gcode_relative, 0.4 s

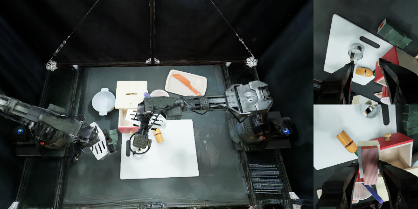R -6 37 177, 0 8 -100, 24 97 8, 35. L -79 178 142, -8 -29 -95, 86 46 -21, 46. Camera -239 9 919, 40 -3 -91, -3 -100 1

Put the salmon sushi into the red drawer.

T1 G91 G1 X30.9 Y33.4 Z-3.9 A1.0 B-0.5 C4.8 S0.2
T2 G91 G1 X0.0 Y0.0 Z0.0 A0.0 B0.0 C0.0 S44.9
